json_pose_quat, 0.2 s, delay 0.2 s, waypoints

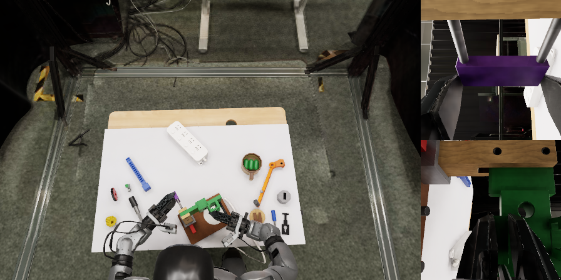R 226 -45 135, 38 92 0, 0 0 100, 12. L 282 88 161, 73 -68 0, 0 0 -100, 68. Camera 65 -42 1196, 38 0 -92, -3 -100 -1
{"right": {"position": [0.226, -0.045, 0.135], "rotation": [0.136, 0.139, 0.693, 0.694], "gripper": 0.012}, "left": {"position": [0.282, 0.088, 0.161], "rotation": [0.281, -0.283, 0.648, -0.649], "gripper": 0.068}}

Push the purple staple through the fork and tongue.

{"right": {"position": [0.226, -0.046, 0.135], "rotation": [0.138, 0.137, 0.693, 0.694], "gripper": 0.000}, "left": {"position": [0.277, 0.084, 0.162], "rotation": [0.279, -0.292, 0.644, -0.650], "gripper": 0.027}}
